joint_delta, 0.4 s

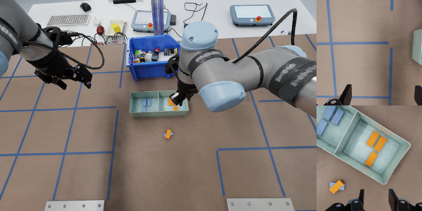R joints 106 -78 103 -116 -91 -16, 489 -98 170, -1 0 -100, 51 -86 -1, 40. L joints -84 -92 -100 -79 90 7, 509 294 275, 0 0 -100, -2 -100 0, 89. Camera 226 -14 696, 42 4 -91, -2 -100 -5

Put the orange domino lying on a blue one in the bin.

R508491500509500537499 L500500500500500500501
